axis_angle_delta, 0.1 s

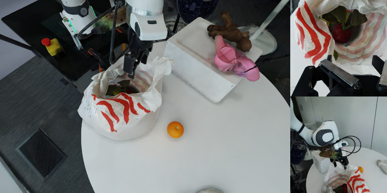R 499 -96 217, 0 -20 -98, -23 95 -19, 88. Camera 723 -310 614, -30 34 -89, 75 66 0

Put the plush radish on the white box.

position: -0.7 -2.3 -3.7; rotation: 0.95 0.05 0.30 5.8
